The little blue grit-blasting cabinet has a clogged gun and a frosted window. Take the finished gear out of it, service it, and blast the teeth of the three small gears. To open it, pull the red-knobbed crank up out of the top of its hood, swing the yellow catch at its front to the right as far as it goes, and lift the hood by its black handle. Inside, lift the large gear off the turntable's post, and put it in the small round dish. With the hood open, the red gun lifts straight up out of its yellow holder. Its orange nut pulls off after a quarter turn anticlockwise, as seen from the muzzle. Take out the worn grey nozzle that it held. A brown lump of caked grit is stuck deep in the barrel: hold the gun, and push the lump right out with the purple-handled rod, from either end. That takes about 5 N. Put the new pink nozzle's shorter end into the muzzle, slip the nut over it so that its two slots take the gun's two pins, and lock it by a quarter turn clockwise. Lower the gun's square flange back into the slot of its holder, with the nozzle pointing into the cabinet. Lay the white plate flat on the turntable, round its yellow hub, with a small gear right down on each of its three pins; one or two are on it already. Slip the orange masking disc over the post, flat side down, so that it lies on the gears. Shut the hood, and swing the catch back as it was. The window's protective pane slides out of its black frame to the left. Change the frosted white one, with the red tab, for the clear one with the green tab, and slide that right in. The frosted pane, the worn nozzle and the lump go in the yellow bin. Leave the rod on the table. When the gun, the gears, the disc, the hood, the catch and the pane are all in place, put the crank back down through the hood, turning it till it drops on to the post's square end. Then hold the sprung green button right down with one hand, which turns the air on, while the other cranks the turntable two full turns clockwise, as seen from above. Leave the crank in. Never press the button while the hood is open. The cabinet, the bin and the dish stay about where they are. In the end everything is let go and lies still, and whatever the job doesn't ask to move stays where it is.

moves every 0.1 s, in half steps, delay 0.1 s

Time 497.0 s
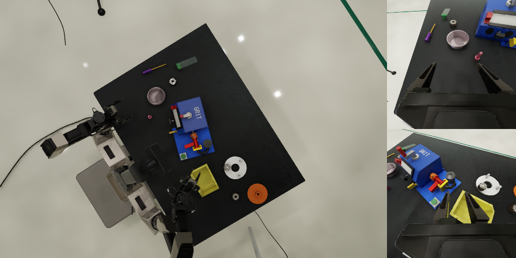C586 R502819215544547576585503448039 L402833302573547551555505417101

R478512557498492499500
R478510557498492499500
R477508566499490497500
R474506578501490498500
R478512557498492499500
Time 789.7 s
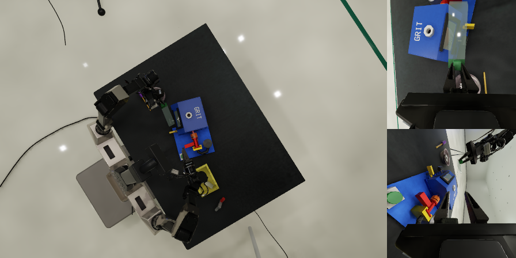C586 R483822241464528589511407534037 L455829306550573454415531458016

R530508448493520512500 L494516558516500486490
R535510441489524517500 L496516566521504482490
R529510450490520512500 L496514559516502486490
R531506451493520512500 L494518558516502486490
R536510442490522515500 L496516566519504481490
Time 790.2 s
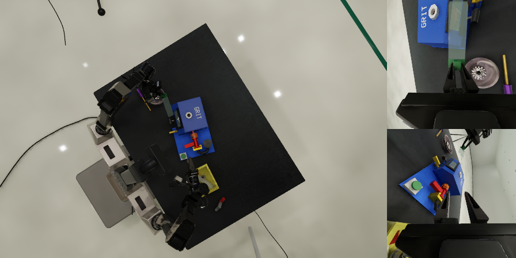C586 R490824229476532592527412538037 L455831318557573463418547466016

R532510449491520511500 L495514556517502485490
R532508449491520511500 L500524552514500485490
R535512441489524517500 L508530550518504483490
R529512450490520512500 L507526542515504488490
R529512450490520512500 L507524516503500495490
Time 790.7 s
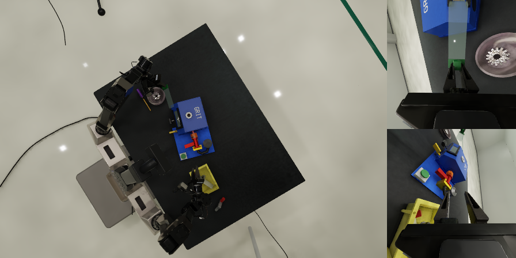C586 R500827216489537592546420538037 L456836333568568472426565480016

R535512441489524517500 L511518498
R529512450490522512500 L510512492
R529512450489522514500 L507506493
R534514443488524519500 L502502497
R529512454490520512500
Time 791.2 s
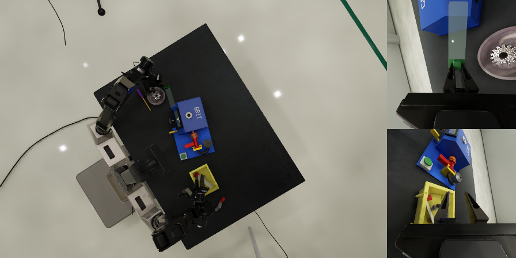C586 R506830204499544590562430535037 L458839333569567472428566480016

R529510457490522512500
R532512449488526519500
R539516442484532521500
R538516444484532521500
R535516449486532522500
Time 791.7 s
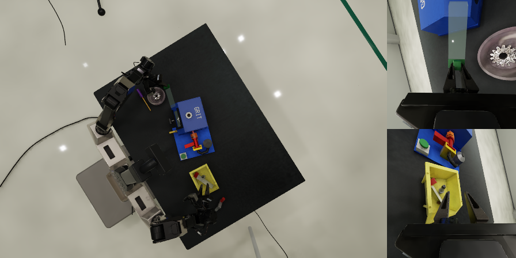C586 R514834191511554583579444526037 L458839333569567472428566480016

R534516450486532522500
R533518452486532522500
R533518452486532522500
R529518454485532524500
R528518456485532524500
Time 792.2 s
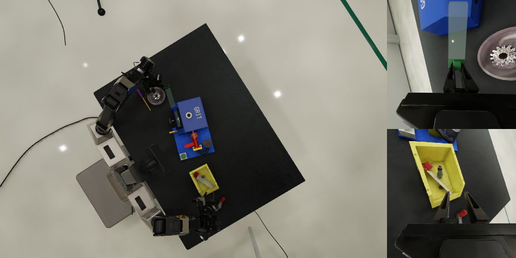C586 R521838180520566572592462509037 L458839333569567472428566480016

R528518456486532522500
R528518456486532522500
R527518458485530524500
R527518458486530522500
R528518456486532522500
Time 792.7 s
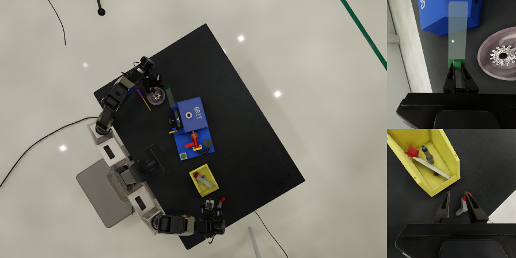C586 R528842170523579557597480487037 L458839333569567472428566480016

R528520456485532524500
R525518461489528521500
R521516466491524518500
R516514470490520515500
R511508483495512508500
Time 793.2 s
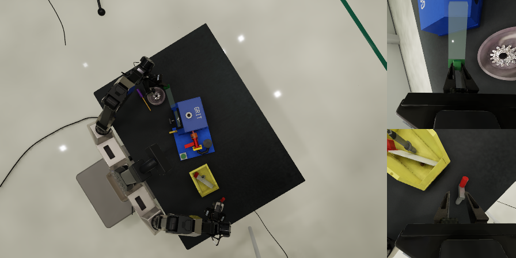C586 R533846161521588543594494466037 L458839333569567472428566480016

R509506486496510507500
R507506485495510508500
R508506484495512508500
R508506484496512510500
R508506484496510507500
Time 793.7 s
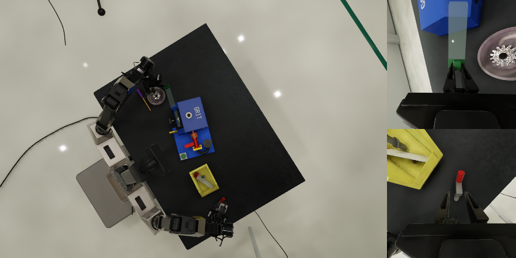C586 R535847158519591537591498459037 L458839333569567472428566480016

R510508485496510507500
R505506489497508505500
R502502494498504503500
hold
hold
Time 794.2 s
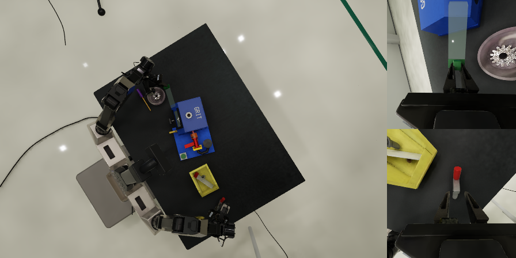C586 R537848155517592534589500454037 L458839333569567472428566480016

hold
hold
L503504499
L507506497
L509508496498502499490
L509510496
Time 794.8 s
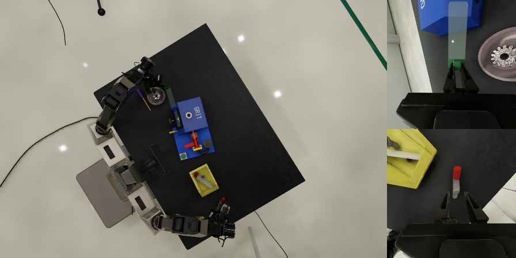C586 R537848155517593534589500454037 L459839333569567472428566481016

L508510498498502499490
L509510496497502501490
L507508493
L506506490497502501490
L505502489
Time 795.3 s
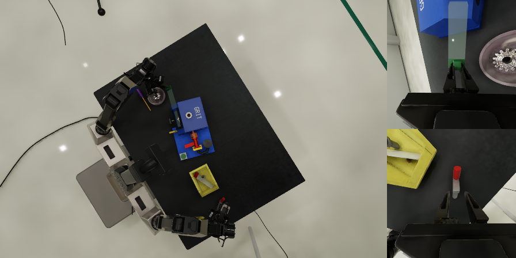C586 R537848155517593534589500454037 L460841331569566470428566480016

L504502490
L503502488498502499490
L505502489
L503502488
L503500488
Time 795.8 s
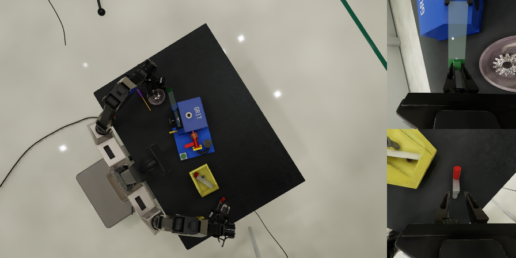C586 R537848155517593534589500454037 L461841329569566469428566480016

L503500492
L502500497
hold
hold
L505500489498502499490
L507502478
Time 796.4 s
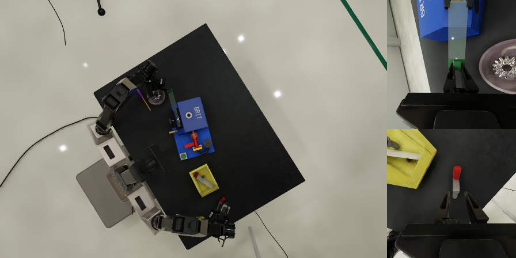C586 R537848155517593534589500454037 L462841328569565469428566481016

L508502472496502500490
L508500472
L511500460498504499490
L514498447
L516498441
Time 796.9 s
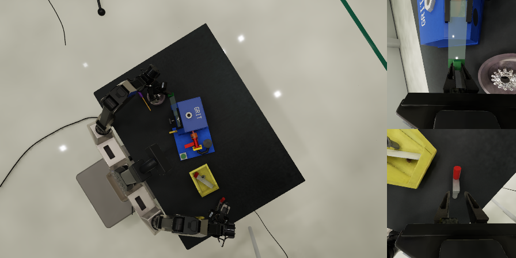C586 R537848155517593534589500454037 L464842321568565467428566480016

L516498441
L511498457
L508496465
L509498468
L510500466
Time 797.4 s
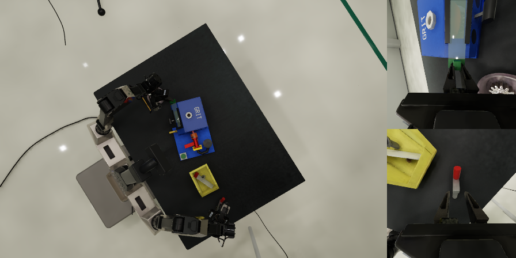C586 R537848155517593534589500454037 L467842311568565467428566480016

L508500472
L505500482
L504500486
L504500486
L505500484
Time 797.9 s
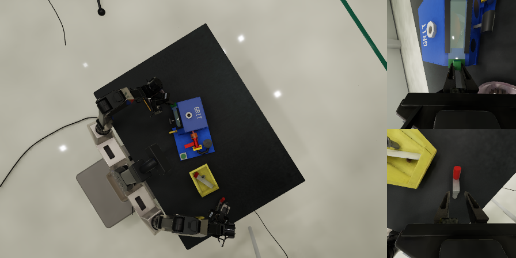C586 R537848155517593534589500454037 L468842306568565467428566481016

L505500484
L505500484
L505500484
L504500490
L503500495
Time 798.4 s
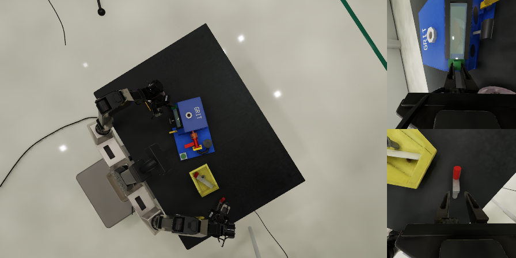C586 R537848155517593534589500454037 L469842303568565466428566481016

hold
hold
L501500498498502499514
L501500498498502499514
L501500498498500499512
hold
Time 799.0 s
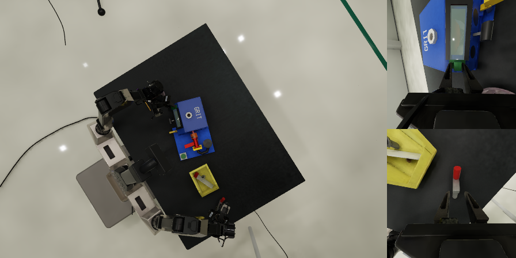C586 R537848155517593534589500454037 L469841303569564466428567481027

hold
hold
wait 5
R504518505500502500500 L490490505
R506530509500504500500 L480482509
R502536511 L478476512
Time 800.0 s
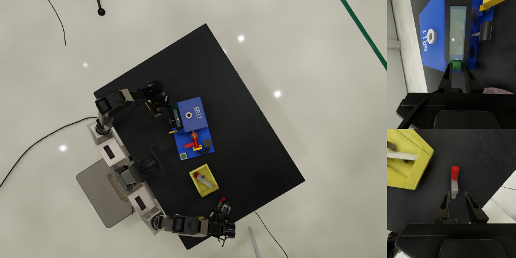C586 R538850155519593533588499452037 L468842303568564465427566479028

R500532512502500504500 L484474514
R501526510502502501500 L488478511
R499522509 L491482511
R497520508 L492482509
R499518509 L493484507
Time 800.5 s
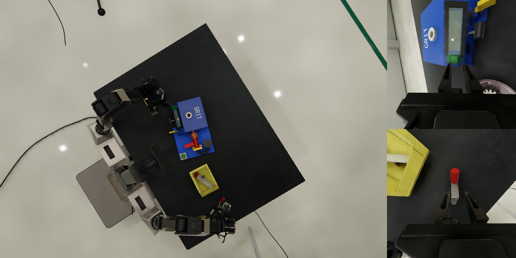C586 R539855156519593533587500450037 L463838305568565465427565479028

R500518507501500503500 L495484508
R500518507 L495484508
R498512506 L498488506
R495508504 L501490506
R495502504 L502492504
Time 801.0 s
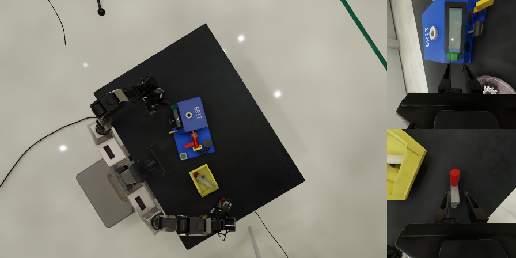C586 R539858157519593533586500449037 L462837306568565465427565479028

R497502505 L503494502
R498502503 L503494502
R498502503 L502494501
R498502503 L502496501
hold
hold
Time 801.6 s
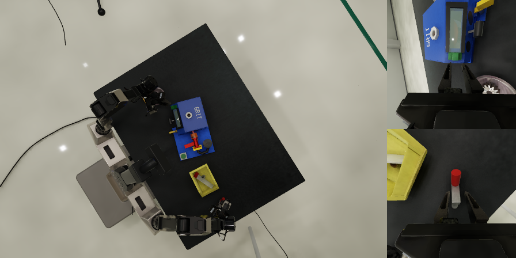C586 R539859157518593533586501450037 L462836306568564465427566479028

hold
R500500500500502500463
R500500500500502500463
R500500500500500500477
R500500500500500500484
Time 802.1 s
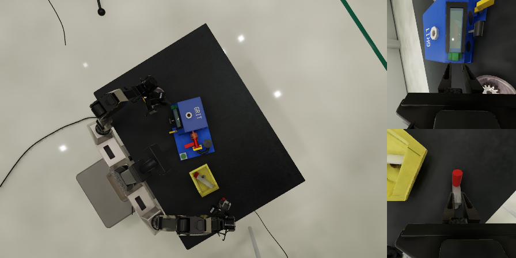C586 R539859157518593533586501449018 L462836306568564465427566479028

R500498500500500500484
R500498500500500500484
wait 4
R500474500
R500448500
R499424532511494493490
R493414564522490488490
R485428576524488489490
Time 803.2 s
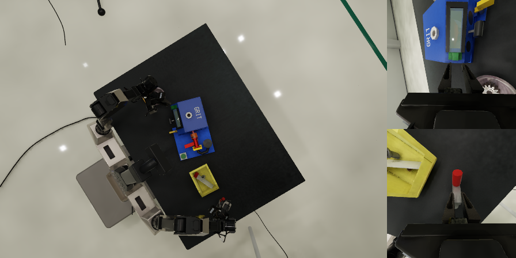C586 R537850161517591538587504451018 L462836306568564465428566479028

R485444576524488489490
R485456573523488491490
R488470549514492492490
R486470548516492493490
R484466559520492494490
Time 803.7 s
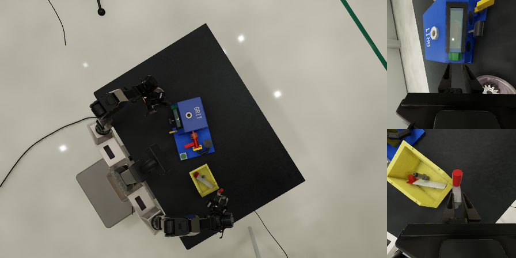C586 R534840176519583553591506458018 L462836306568564465428566479028

R482462569523488491490
R488470549515490491490
R485470550516490493490
R483466560520490494490
R480460570524488492490
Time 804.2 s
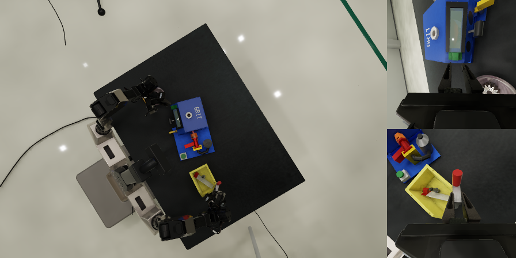C586 R531833190518572567593509465018 L462836306568564465428566479028

R483470549516492493490
R483474549516492493490
R483470560518492495490
R477466570520488494490
R483474549514490492490
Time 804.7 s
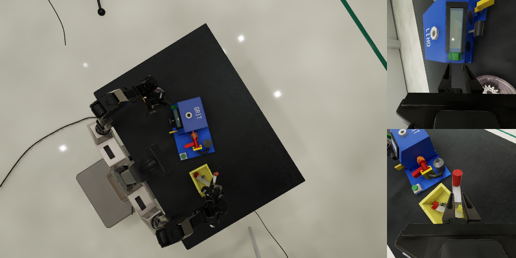C586 R527826204516560578596509473018 L462836306568564465428566479028

R482480550511492493490
R479480560512494496490
R472476575515490498490
R481486552511492498490
R481494552507492497490
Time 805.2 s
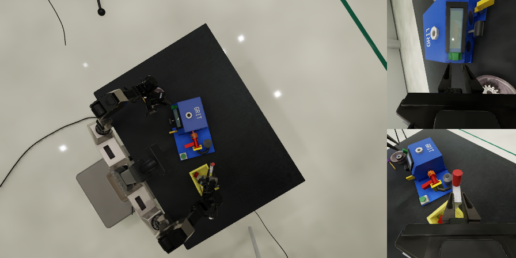C586 R522821218513551585598508480018 L462836306568564465428566479028

R479492563507494497490
R471486576508490498490
R479492555506492499490
R479494555506494499490
R478494564504494498490
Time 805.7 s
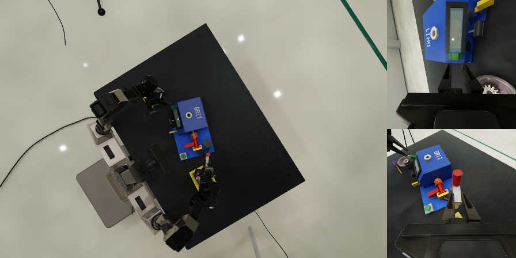C586 R517820230509548587599507486018 L462836306568564465428566479028

R471490576507492497490
R479494555506494499490
R478498554504494500490
R478496564504494498490
R473492577507492497490
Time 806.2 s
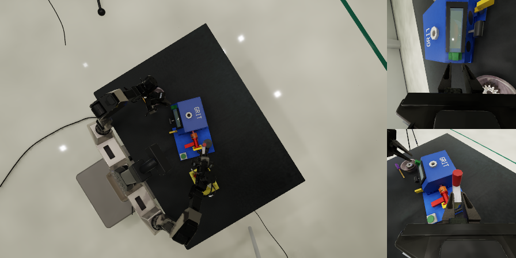C586 R511820244506546588599506490018 L462836306568564465428566479028

R479498555504494498490
R478498554504494498490
R477494563504494498490
R471492576506492499490
R479500555503494499490
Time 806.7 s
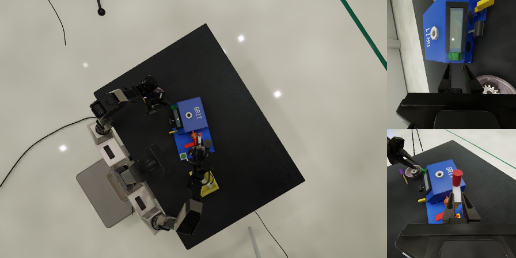C586 R506818259503543590600505495018 L462836306568564465428566479028

R476502556501494498490
R474498564502494497490
R470490578507492497490
R478498554504494498490
R478502554504494498490
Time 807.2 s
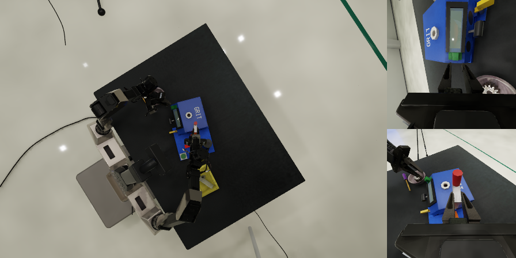C586 R500817272499541591600504500018 L462836306568564465428566479028

R474500564504494498490
R472494575506492499490
R478498554503494499490
R481508545501496498490
R481512542501496498490
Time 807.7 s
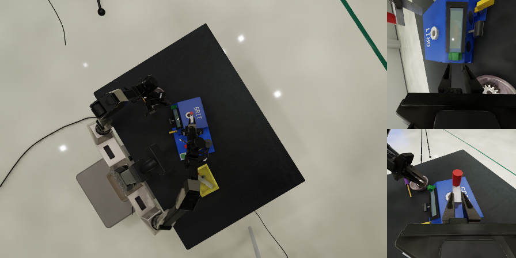C586 R495818286495540592600503505018 L462836306568564465428566479028

R483506541504496498490
R486508534
R488506526
R491502522503498499490
R493498519
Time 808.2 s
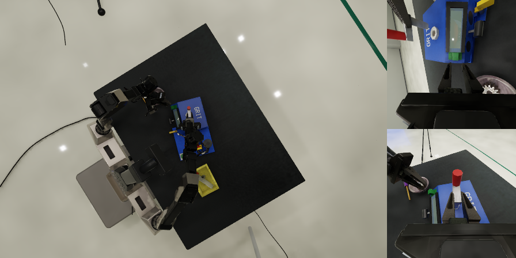C586 R492821293493540592600502507018 L462836306568564465428566479028

R495498516
R494502510
R497508505
R499508502
R502504501
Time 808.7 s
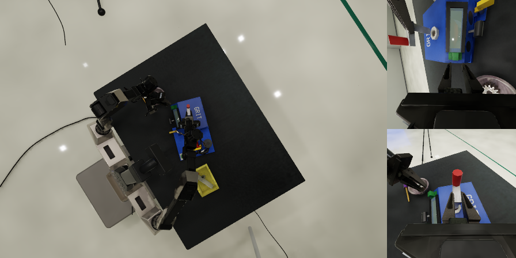C586 R490822296493539592600502507018 L462836306568564465428566479028

hold
R503496502
R502496501
R502496501
R502496501
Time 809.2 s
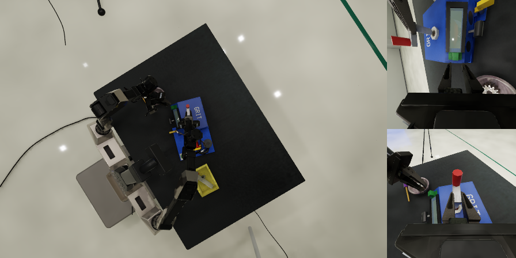C586 R490823296492539592600502508018 L462836306568564465428566479028

hold
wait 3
R503506499
R501514498498500499490
R502514497
R503514499
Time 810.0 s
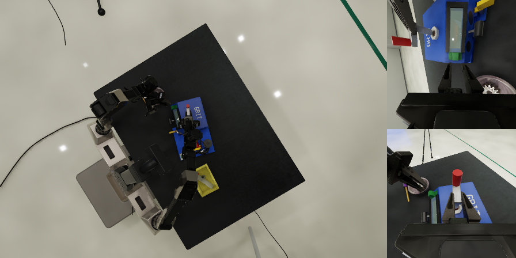C586 R490823296492538592600501508018 L462836306568564465428566479028

R504514500
R503514499
R500516500
R500516500
R502516501
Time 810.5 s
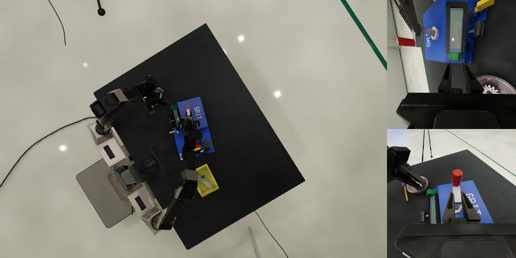C586 R490825296493538592600501508018 L462836306568564465428566479028

R503518499
R500516500
R500512500
R500508500
R500506500
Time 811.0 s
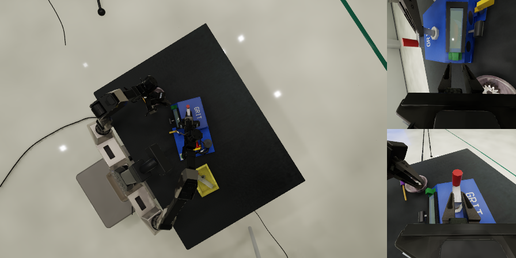C586 R490827296493539592600501508018 L462836306568564465428566479028

R500506500
R500506500
R500504500
hold
hold
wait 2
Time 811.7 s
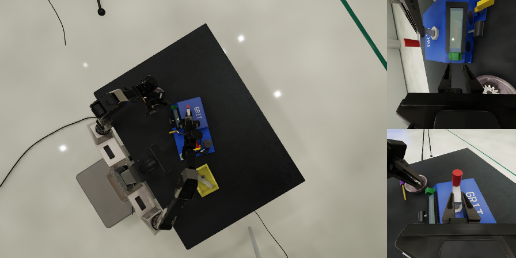C586 R490828296493539592600501508018 L462836306568564465428566479028

hold
R500506500
R500510500
R500516500
R501516498
R500516500
R500516500
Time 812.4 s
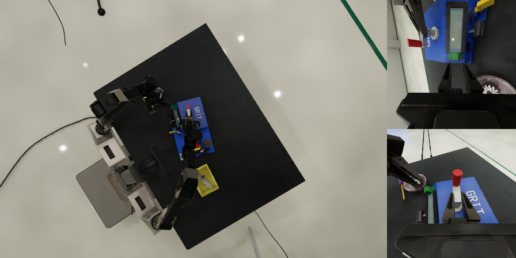C586 R491830296493539592600501507018 L462836306568564465428566479028

R500516500
R500516500
R500512500
R500506500
hold
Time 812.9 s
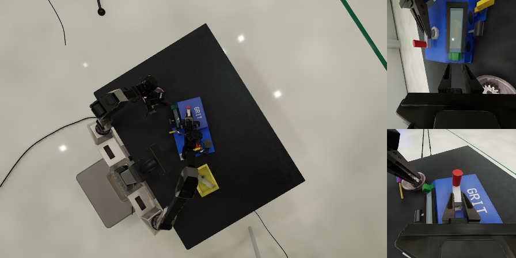C586 R491833296493539592600501507018 L462836306568564465428566479028

hold
hold
R500500500500500500514
R500500500500500500514
R500500500500500500512
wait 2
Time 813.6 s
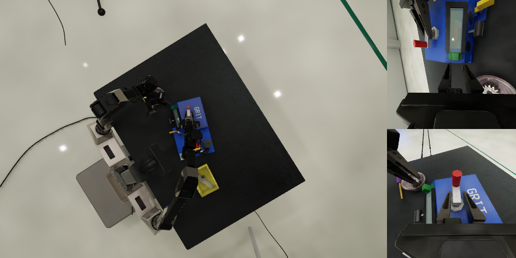C586 R491833296493538592600501507030 L462836306568564465428566479028

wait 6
R502484475 L510484499492492505509
R505466451 L522470499482482510509
R506462457 L523470498487488506505
R508464450494508501500 L521478497488490504500
R501482434483512504500 L519484496483484508500
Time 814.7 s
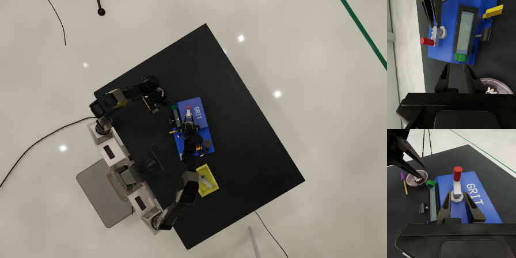C586 R491830289493540591600501507031 L465832306569564465427560467037

R492492434481510504500 L519484496484486507500
R487492435480512506500 L522484495484486507500
R487498430475516506500 L525486497479480511500
R486500447479510503500 L521490497486486508500
R485502448481510504500 L519492496486488508500
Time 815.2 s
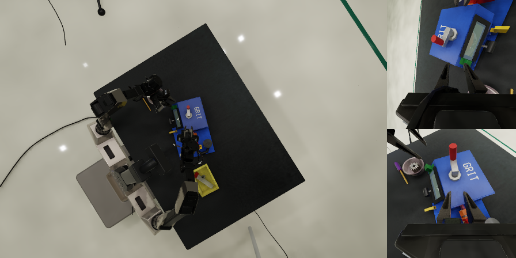C586 R490831274502557582600504495031 L470827306570563466430549448037

R487510438474516507500 L522492495480482509500
R485508445478510505500 L521492497486486508500
R486506447481510504500 L520492494486488508500
R487516438475514506500 L524492496480484509500
R486516447478510505500 L521494497484488507500
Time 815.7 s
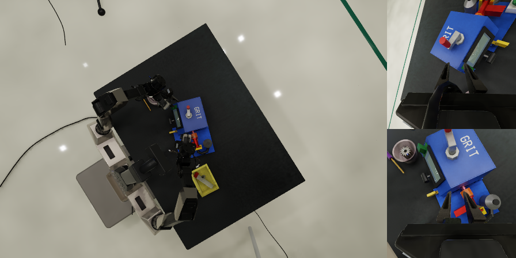C586 R488834260508572569598506482031 L475825305570563467436535432037

R485518448479510503500 L519496496486486508500
R486524439475514506500 L522496495482482510500
R485522445478510505500 L520494494486486508500
R486524447479510503500 L521496497486488508500
R488528445476512504500 L519496496483486508500
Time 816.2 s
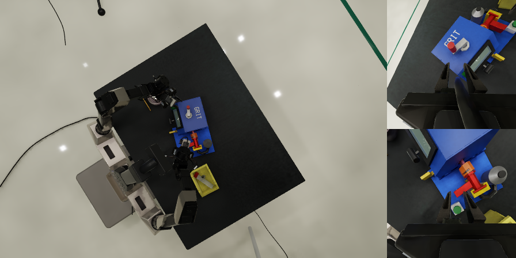C586 R486840247512585552595505470031 L479823305570563467444521420037

R488530445476510504500 L519496496483486508500
R490516470487506501500 L512498496490492505500
R492514476489504502500 L511500498493494503500
R493514474489506502500 L509500496492494505500
R494516472489506502500 L509500496492494505500
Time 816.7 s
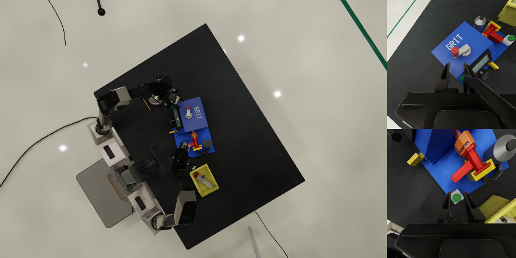C586 R484845237513591539593503462031 L483822305571563467451509413037

R493514477492504502500 L508500498495494504500
R495512482492504502500 L507500497495496504500
R496510483493504500500 L505500496495496504500
R495510485493502500500 L507500497495496504500
R497508486493502500500 L507502497496496502500
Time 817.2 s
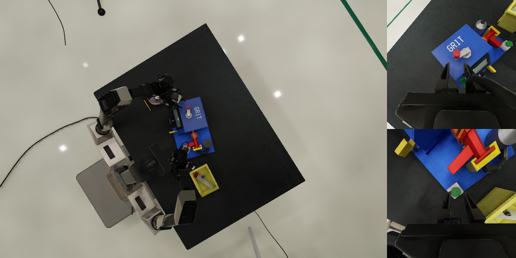C586 R483847233513594532591502459031 L484821305570563468455504411037

R495510485493502500500 L507502497496496502500
R496506491 L502502497
R496504495 L502502497
R498502496
hold
